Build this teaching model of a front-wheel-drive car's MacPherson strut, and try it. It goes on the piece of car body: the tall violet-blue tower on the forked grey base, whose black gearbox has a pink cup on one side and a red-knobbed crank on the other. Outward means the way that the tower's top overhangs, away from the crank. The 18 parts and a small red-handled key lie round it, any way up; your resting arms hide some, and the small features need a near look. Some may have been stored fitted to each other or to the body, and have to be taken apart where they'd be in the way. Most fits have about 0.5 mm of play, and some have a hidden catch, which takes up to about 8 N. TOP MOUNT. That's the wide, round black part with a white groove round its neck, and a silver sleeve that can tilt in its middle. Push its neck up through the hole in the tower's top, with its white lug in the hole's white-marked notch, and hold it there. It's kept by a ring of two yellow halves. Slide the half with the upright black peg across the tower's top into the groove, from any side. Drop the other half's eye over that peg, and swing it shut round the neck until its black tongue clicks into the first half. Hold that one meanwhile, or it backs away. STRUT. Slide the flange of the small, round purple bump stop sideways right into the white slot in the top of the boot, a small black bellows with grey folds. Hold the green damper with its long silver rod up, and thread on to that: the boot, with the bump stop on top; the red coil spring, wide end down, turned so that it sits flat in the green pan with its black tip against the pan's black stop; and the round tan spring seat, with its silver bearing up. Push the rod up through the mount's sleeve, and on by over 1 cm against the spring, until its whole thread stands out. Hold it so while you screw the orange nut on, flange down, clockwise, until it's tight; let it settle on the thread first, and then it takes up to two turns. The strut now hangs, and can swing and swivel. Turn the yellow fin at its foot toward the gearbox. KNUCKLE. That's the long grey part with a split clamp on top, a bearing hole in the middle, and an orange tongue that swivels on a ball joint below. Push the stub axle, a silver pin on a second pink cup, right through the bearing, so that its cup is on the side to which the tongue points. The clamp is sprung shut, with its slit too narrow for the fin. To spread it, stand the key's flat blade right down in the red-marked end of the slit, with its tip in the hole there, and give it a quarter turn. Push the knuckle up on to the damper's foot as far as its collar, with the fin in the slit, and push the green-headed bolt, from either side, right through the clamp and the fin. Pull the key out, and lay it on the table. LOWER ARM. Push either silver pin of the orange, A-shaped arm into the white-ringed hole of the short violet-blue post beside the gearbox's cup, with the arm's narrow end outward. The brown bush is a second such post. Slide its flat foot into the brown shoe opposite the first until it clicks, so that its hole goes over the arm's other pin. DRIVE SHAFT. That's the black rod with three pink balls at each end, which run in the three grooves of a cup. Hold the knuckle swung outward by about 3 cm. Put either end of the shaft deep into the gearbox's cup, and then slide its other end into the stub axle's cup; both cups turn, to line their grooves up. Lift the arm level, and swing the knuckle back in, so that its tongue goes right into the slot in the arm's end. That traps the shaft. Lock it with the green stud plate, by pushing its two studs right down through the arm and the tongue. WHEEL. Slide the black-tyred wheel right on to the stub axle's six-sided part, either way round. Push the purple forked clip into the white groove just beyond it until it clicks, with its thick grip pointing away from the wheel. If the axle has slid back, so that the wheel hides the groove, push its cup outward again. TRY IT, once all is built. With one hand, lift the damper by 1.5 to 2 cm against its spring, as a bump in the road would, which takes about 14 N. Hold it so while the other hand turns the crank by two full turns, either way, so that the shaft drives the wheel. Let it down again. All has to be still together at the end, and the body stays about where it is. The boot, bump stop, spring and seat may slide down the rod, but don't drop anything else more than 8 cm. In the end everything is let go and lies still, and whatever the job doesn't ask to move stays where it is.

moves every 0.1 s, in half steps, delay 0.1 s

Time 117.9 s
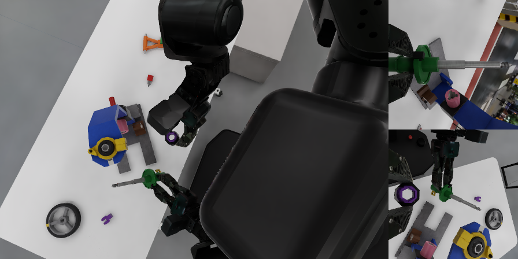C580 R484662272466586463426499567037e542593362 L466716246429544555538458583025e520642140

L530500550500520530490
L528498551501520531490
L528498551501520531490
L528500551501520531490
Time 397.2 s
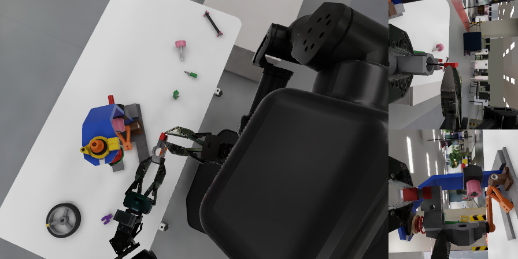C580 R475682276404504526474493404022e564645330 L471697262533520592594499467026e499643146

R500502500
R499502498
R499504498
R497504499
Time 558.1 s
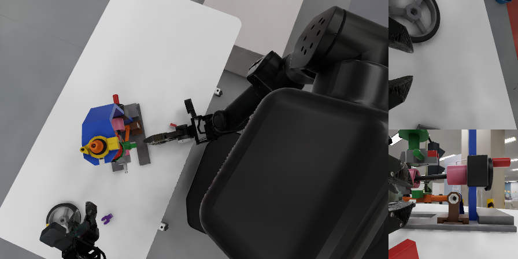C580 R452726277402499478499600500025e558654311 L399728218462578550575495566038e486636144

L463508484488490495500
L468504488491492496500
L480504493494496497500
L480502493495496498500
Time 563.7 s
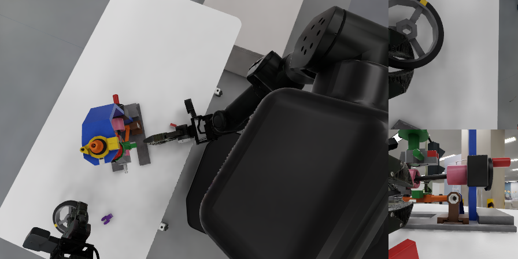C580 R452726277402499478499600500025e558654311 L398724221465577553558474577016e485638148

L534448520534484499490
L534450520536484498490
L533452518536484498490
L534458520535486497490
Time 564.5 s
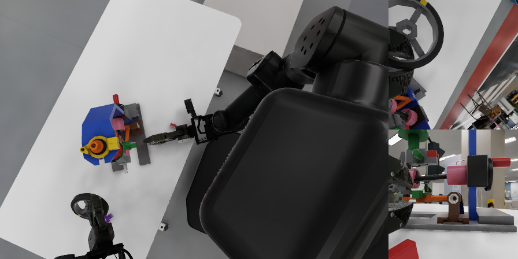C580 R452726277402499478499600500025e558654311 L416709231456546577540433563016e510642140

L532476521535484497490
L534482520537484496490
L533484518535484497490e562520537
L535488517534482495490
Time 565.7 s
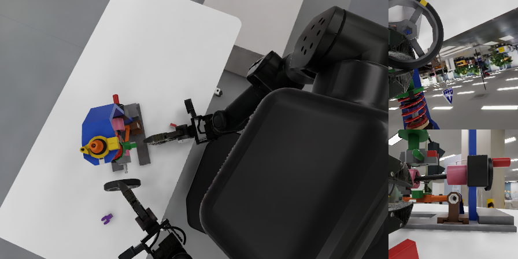C580 R452726277402499478499600500025e558654311 L439704242437500578519403516016e536649156

L500494504509494500490
L499492503508494502490
L500492504510494501490e491502496
L502492503510494501490e487500493
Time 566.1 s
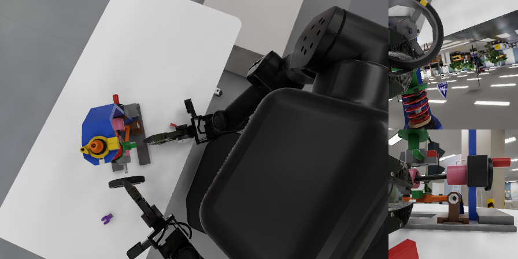C580 R452726277402499478499600500025e558654311 L441704243434495575517402509016e538649159

L504492507508498502490
L496492505
L489492501
L487490501
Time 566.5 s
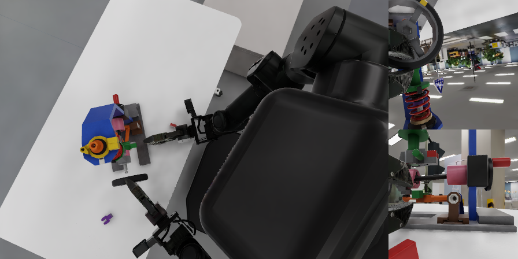C580 R452726277402499478499600500025e558654311 L444704244433493574516401504016e537650158

L487490498
L487490498
L487490498
L490492499
L493494499
L496496500
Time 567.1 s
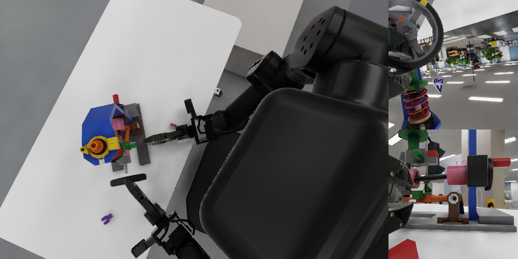C580 R452726277402499478499600500025e558654311 L442703244433492574517402504016e537650158

hold
hold
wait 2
L497500504
L496502509499500498490
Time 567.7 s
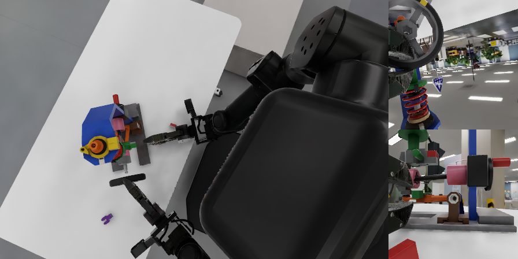C580 R452726277402499478499600500025e558654311 L442703244433491574517402504016e537650158

L495502512500500496490
L496500514
L499498510e487500489
L502500503e489498488
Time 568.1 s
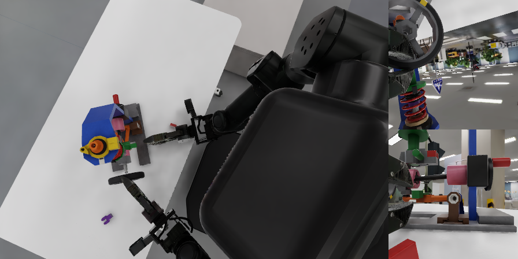C580 R452726277402499478499600500025e558654311 L440703246432493573516401504016e536650159

L506504503
L504502503
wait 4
L500502500501500497490
L501502502
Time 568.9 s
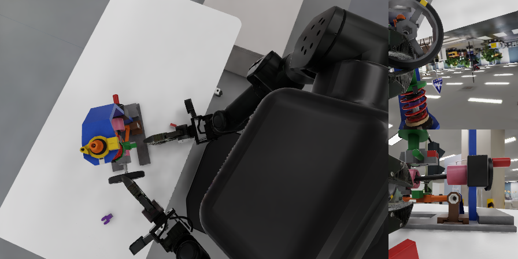C580 R452726277402499478499600500025e558654311 L441703247433493574515401504016e535650158

L500500504
L499500507
L497500511e485502494
L497500511e483502494
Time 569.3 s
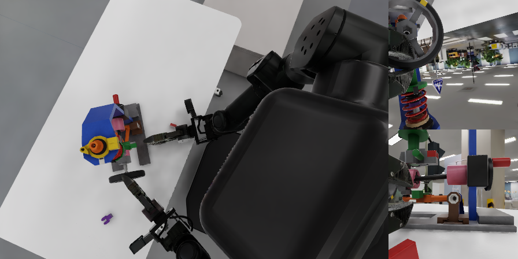C580 R452726277402499478499600500025e558654311 L441703247432493573514401504016e534650158

L500502512
L499502507
hold
hold
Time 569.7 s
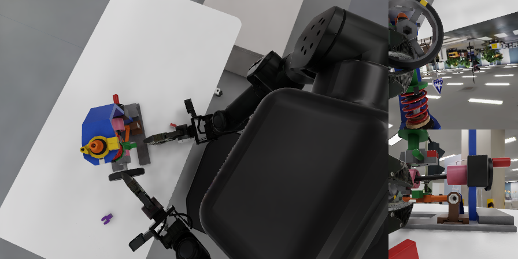C580 R452726277402499478499600500025e558654311 L440703249433493574515401504016e532650158

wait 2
L499500503
L497500504
L497500506
L497500506
L499500507
L501500506502500499490e488500495
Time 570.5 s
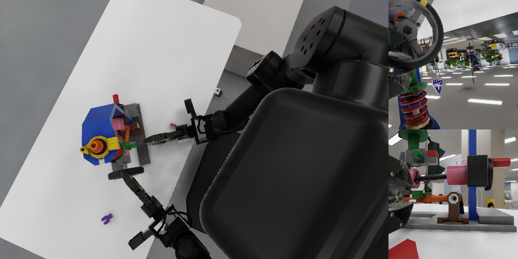C580 R452726277402499478499600500025e558654311 L440703250433493573514401504016e532651158

L500500504e484500493
L501502506
L500502504
L499500503
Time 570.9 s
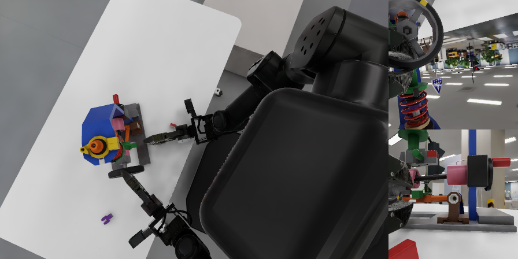C580 R452726277402499478499600500025e558654311 L440704251432493573514401503016e530651158

L497498504
L497498504
L499498503
L502498503
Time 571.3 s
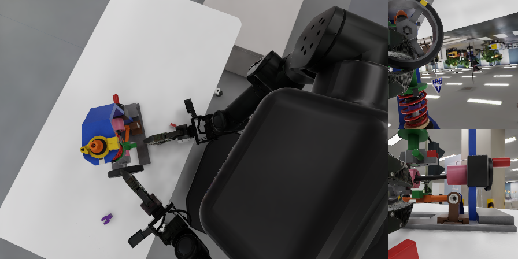C580 R452726277402499478499600500025e558654311 L439703252432493573514401503016e530651158

L501500506e490500494
L501500506e488500495
L502500503
L500500500
hold
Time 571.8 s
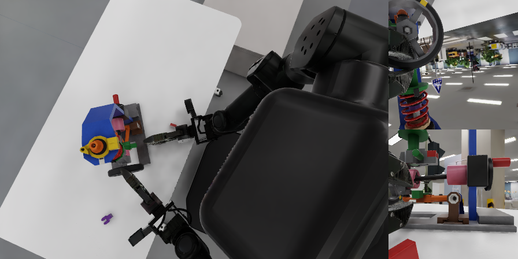C580 R452726277402499478499600500025e558654311 L440703253432493573514401503016e528651158

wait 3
L499500503
L498500505
L498500508
L498500513
L498500513
L498500513
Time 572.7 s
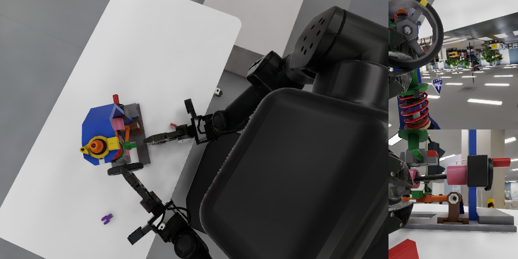C580 R452726277402499478499600500025e558654311 L439704254433493573514401503016e528652158

L499500510
L499500510
L498500505e489500497
Le490500494
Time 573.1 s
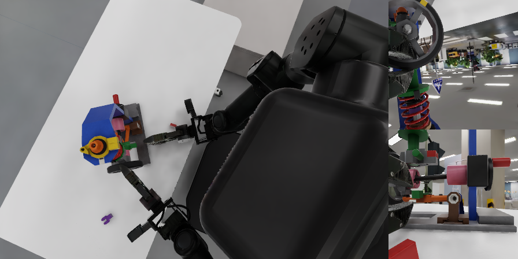C580 R452726277402499478499600500025e558654311 L439704256432493573514401503016e527652159

L502498503
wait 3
L501500502
L500500500
L500500500500500500517
L500500500500500500517
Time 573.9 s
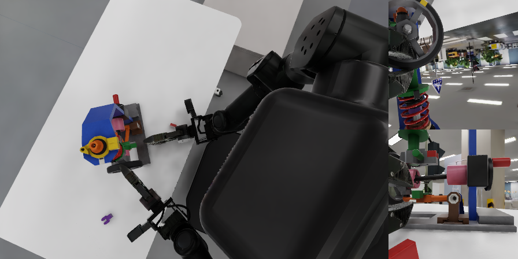C580 R452726277402499478499600500025e558654311 L438704256432493573514401503016e526652159

L499500498500500500515
L499502498498498501507
hold
hold
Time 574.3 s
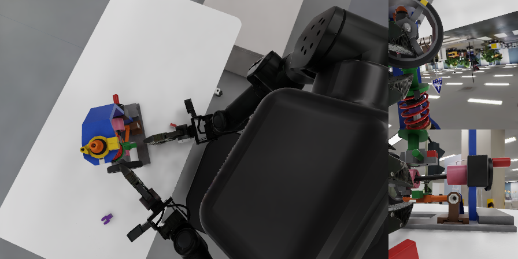C580 R452726277402499478499600500025e558654311 L438703256432493573514401504031e526652159

L501502497
hold
hold
hold
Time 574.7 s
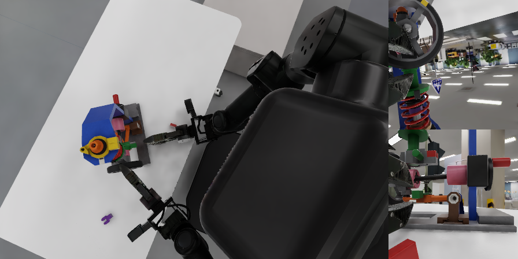C580 R452726277402499478499600500025e558654311 L439704256432493573514401504032e527652159

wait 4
L509502488
L521502477
L533504456498500497500
L540502444495500496500
L528502459
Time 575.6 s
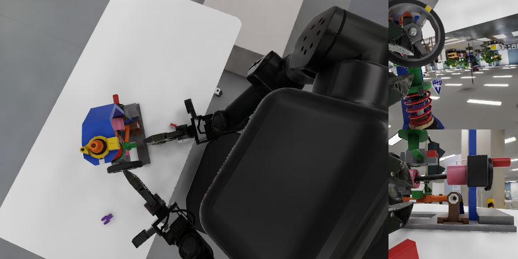C580 R452726277402499478499600500025e558654311 L443704250432494573513401505032e530649154

L511494455488498491500
L501480440480496484500
L501478444483496486500
L504478450483496486500
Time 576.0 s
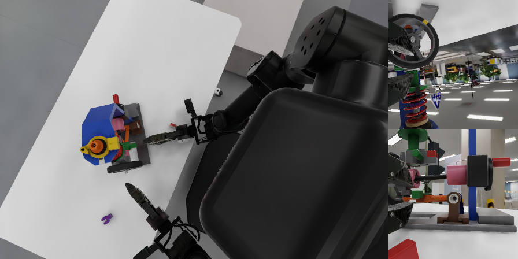C580 R452726277402499478499600500025e558654311 L445702240431507572505401515032e533642143

L501476440479496482500
L500478450484498488500
L501476452484498488500
L501478440476494481500
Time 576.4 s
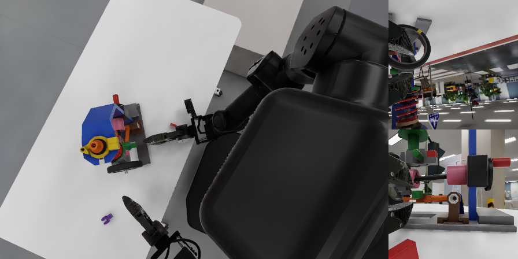C580 R452726277402499478499600500025e558654311 L445699229430524568494404528032e535632131

L501476452482496487500
L502478453484498488500
L500480438478496480500
L498478455484498488500
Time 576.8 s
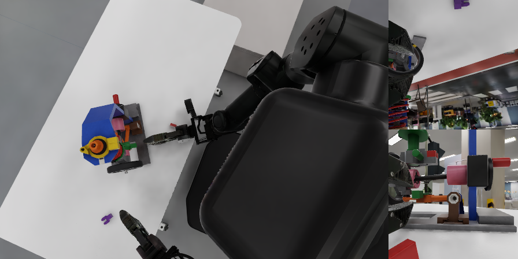C580 R452726277402499478499600500025e558654311 L445695218432543560481411542032e533620123

L497484463482498487500
L494496448472496479500
L485494456473496481500
L482506464473496481500e473490492
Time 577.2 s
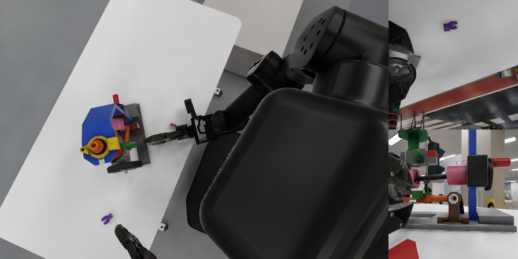C580 R452726277402499478499600500025e558654311 L444694208437561549468423555032e528611117

L477520479473496481500e463518504
L466526489473496481500
L461538504473496481500
L455546514474496482500
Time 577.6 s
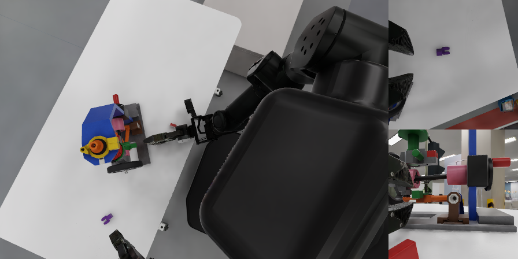C580 R452726277402499478499600500025e558654311 L440701202448580531454444569032e520614118

L454550524477496483500
L453552526477496483500
L463532525485496490500
L463532525485496490500
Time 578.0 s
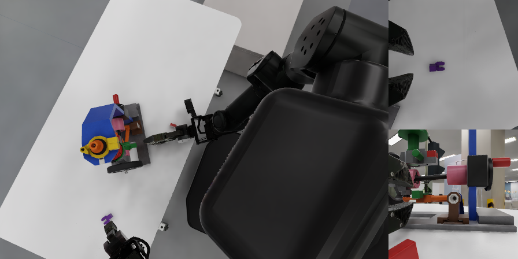C580 R452726277402499478499600500025e558654311 L434712203460591513445465576032e508629128

L467550518480496484500
L466536521485498490500
L470528519488498491500
L477534513487498489500
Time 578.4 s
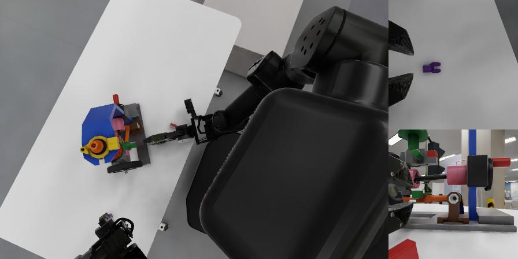C580 R452726277402499478499600500025e558654311 L429720206468595500440480578032e501639139

L476530514488498491500
L481524511489498492500
L485516510493498495500
L489512509495500496500
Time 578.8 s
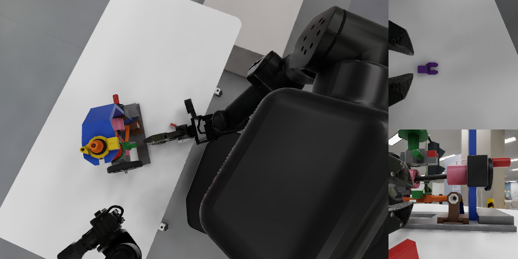C580 R452726277402499478499600500025e558654311 L425726207475596491438491578032e495643148

L490512506495500496500
L491512505495500496500
L492512507495500496500e474498515
L492512507495498496500e472496516
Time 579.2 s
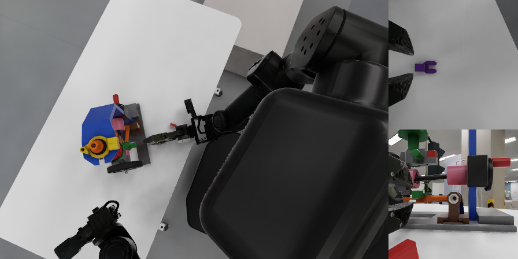C580 R452726277402499478499600500025e558654311 L424729208478597488437496578032e492645152

L490510503494500497500
L495506503
L497502504
hold
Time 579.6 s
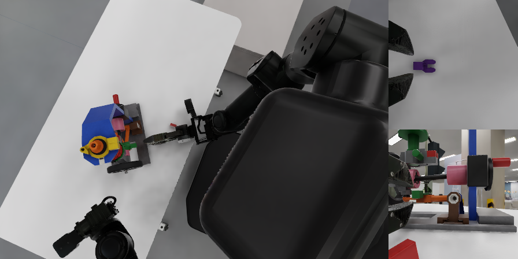C580 R452726277402499478499600500025e558654311 L422731208480597485437499577032e489644155

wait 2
L497516504
L495530503503500498500
L498522501
L495516496
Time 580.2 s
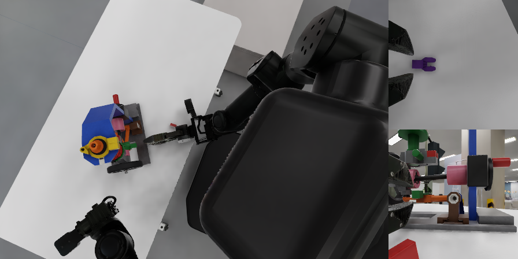C580 R452726277402499478499600500025e558654311 L422734209481597486437499577032e488645156

L493520499
L496522497
L497516499
L495514498e489496501
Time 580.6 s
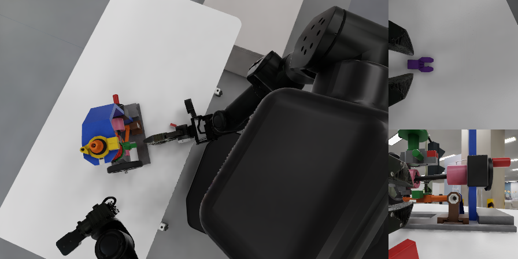C580 R452726277402499478499600500025e558654311 L421738208481597486437499577032e488645157

L496510500e488494500
L494510494
L495512496
L497512495
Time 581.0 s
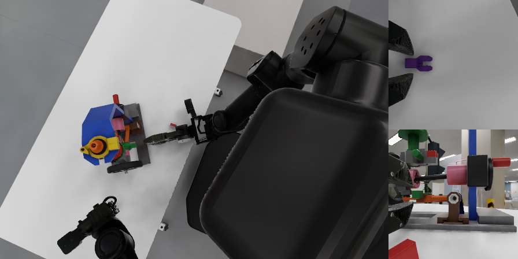C580 R452726277402499478499600500025e558654311 L420740208481597486437499577032e487645158

L498506501
hold
L501500502500500500467
L501500502500500500467
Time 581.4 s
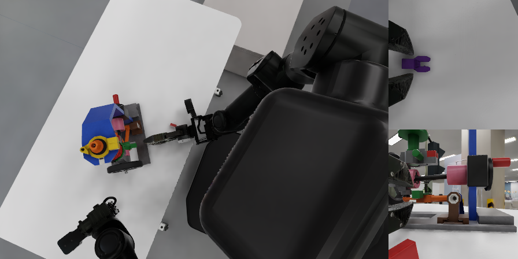C580 R452726277402499478499600500025e558654311 L420741208481597486436499577028e486645158

L501502502501500502475
L502500499500500500485
L503498496500500500485
L501500497500500500485
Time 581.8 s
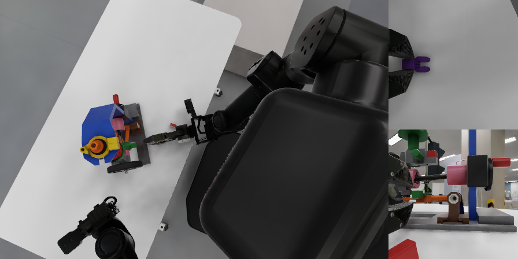C580 R452726277402499478499600500025e558654311 L420741208481597486437498577015e486645158

hold
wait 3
L499484498
L499468498
L503446510509498500490
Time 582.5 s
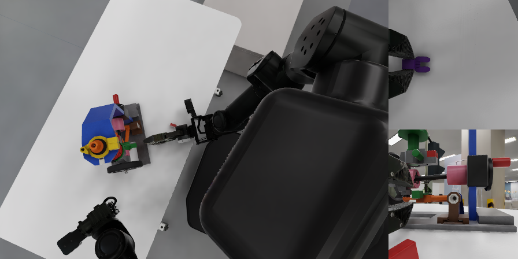C580 R452726277402499478499600500025e558654311 L421739208481597486437499577015e487644156

L510434517520494498490
L513442523527492499490
L519454526531490499490
L524460528533490498490
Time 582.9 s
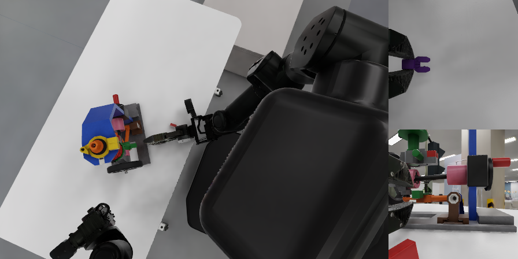C580 R452726277402499478499600500025e558654311 L423727213482598500433488573015e489642149

L522460527533490498490e526480456
L522462527533488498490e527482458
L522462527533490498490
L524464528533490498490
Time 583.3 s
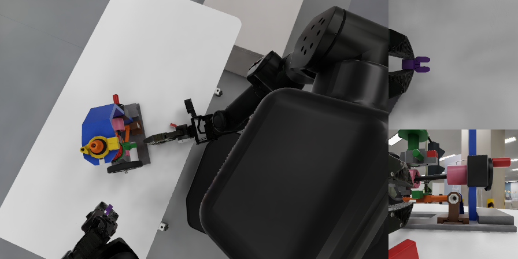C580 R452726277402499478499600500025e558654311 L427719220483596524427471562015e495639142

L523466524533490498490
L524472526533490498490
L523476524533490498490
L524480528533490498490
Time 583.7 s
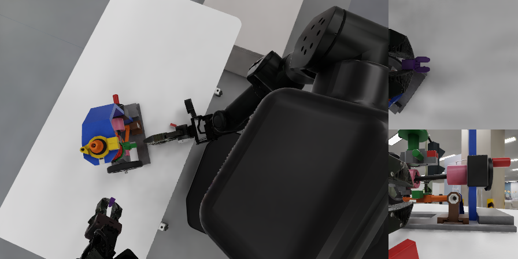C580 R452726277402499478499600500025e558654311 L431712227482587547423458548015e502637136

L524482528532488496490
L527486528534488495490
L525488529535490497490
L525496525532490496490
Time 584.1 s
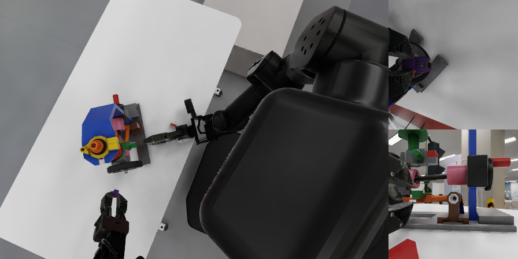C580 R452726277402499478499600500025e558654311 L435707234479572566419449530015e511637135

L524500526532490496490
L524502528534490495490
L524504528534488495490
L524506528534488495490e538524531
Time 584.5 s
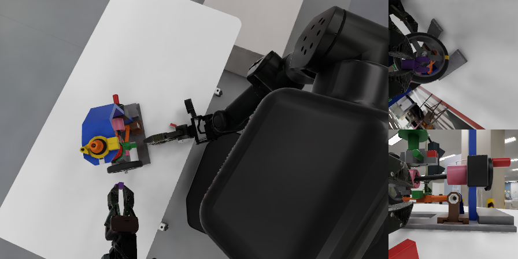C580 R452726277402499478499600500025e558654311 L439705240475554580417446510015e518640137

L526506527531490494490e532526537
L513506516519494497490
L510504513515496498490
L510500517518494499490
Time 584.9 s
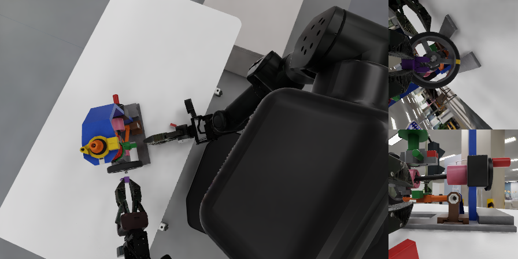C580 R452726277402499478499600500025e558654311 L443706245471539588415447495015e523643142

L514504517517494497490
L510502515514496497490
L506500510508498498490e511514524
L506500510509498500490e513514527
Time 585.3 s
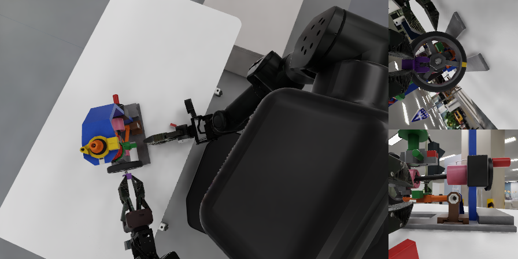C580 R452726277402499478499600500025e558654311 L445706247468529590415449487015e524646146

L506498510513496499490
L506502510512496498490
L503500510506498499490
L503500505
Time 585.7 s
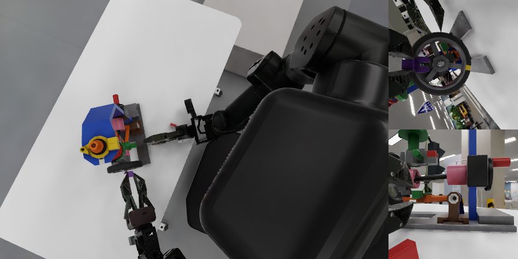C580 R452726277402499478499600500025e558654311 L446706249466523591415451481015e525648150

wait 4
L499502503
L499506503
L497508502501502502490
L496508505499504503490
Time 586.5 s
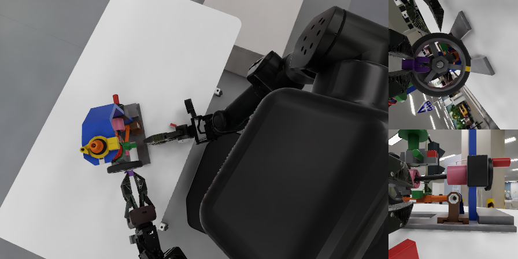C580 R452726277402499478499600500025e558654311 L446706250466522591415451481015e525648151

L493510504
L495508503498504501490
L497508502
L495506503e495508516
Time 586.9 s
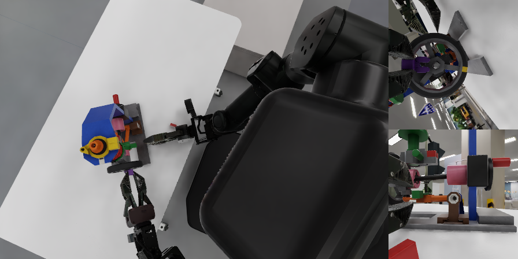C580 R452726277402499478499600500025e558654311 L445708250468523592415450483015e523649152

L497504504e500508516
L495502503
hold
hold
